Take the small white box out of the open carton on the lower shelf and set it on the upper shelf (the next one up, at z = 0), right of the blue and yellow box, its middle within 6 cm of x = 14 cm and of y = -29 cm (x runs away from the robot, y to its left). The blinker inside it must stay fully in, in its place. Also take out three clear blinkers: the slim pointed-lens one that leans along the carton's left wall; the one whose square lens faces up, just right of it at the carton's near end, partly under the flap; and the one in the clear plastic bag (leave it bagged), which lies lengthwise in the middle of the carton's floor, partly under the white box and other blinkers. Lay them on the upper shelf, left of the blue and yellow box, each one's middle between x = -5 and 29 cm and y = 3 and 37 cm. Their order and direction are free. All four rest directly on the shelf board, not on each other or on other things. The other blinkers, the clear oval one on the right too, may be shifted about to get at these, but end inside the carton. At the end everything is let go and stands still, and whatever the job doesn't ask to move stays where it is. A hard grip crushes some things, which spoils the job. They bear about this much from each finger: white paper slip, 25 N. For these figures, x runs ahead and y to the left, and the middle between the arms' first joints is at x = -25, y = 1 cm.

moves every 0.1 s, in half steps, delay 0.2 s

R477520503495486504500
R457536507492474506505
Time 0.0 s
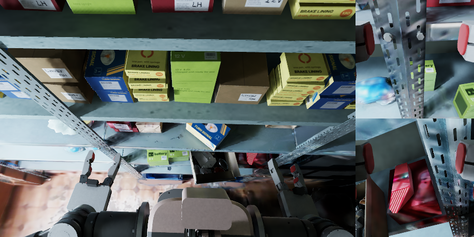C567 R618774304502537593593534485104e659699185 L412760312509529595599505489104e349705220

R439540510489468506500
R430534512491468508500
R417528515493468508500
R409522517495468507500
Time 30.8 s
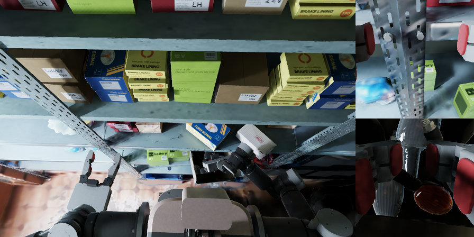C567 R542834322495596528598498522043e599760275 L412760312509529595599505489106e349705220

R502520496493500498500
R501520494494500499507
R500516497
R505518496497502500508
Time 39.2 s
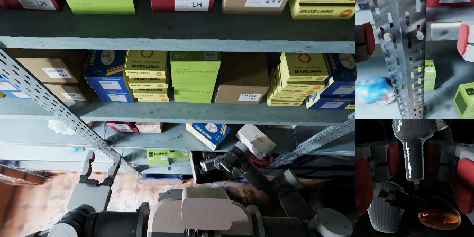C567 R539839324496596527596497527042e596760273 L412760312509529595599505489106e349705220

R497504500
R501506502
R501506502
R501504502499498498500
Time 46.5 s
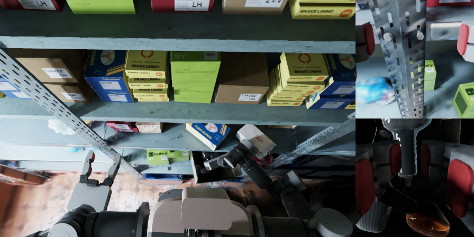C567 R544843323495597522594497533035e600761273 L412760312509529595599505489106e349705220

R497502500
R497504500502498499500
R497504500
hold
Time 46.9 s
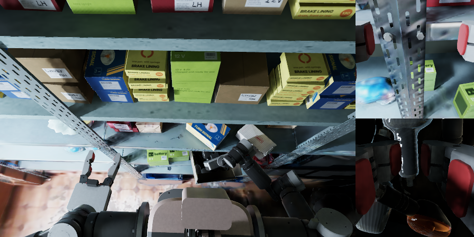C567 R544844323496597522594496534035e599761273 L412760312509529595599505489106e349705220

R498504501
R498504501
R498504501500496500500
R498504501
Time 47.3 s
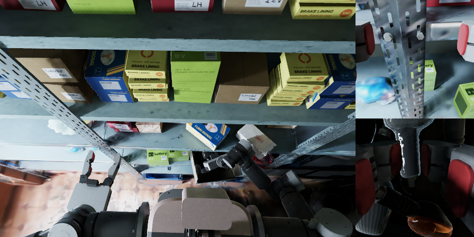C567 R544844323496597522594496534035e599761273 L412760312509529595599505489106e349705220

hold
hold
hold
hold
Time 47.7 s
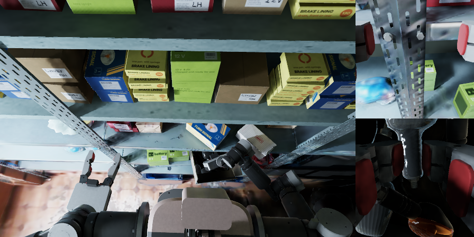C567 R543845323496597522594496535034e599761273 L412760312509529595599505489106e349705220

R501500502500500500506
R501498502502502499506
R500498503502500499505
R498500504502496499500
R499500506
R498502504503498500500
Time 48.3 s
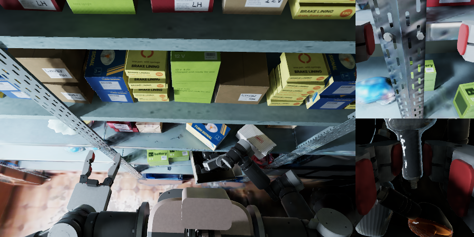C567 R543845324496597523594495535037e598761273 L412760312509529595599505489106e349705220

R498502504
R499500506503498500500
R498500504
R498502504502498499500
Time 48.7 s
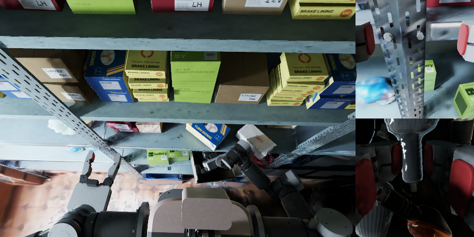C567 R543845325496597524593495536040e598761273 L412760312509529595599505489106e349705220

R498502504
hold
R500504500
R500506500
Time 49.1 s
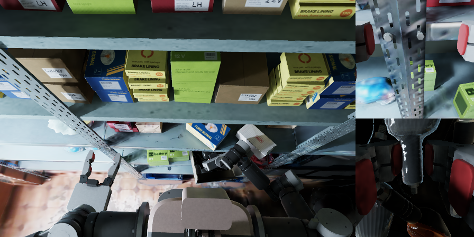C567 R542845325496597525593494536040e598761273 L412760312509529595599505489106e349705220

hold
R503502500499498498500
R501504502
hold
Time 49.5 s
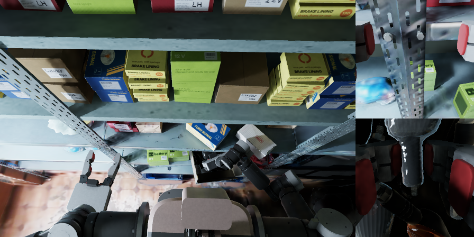C567 R542846325496597524593494537040e598761273 L412760312509529595599505489106e349705220

hold
hold
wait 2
R500502500498500501496
hold
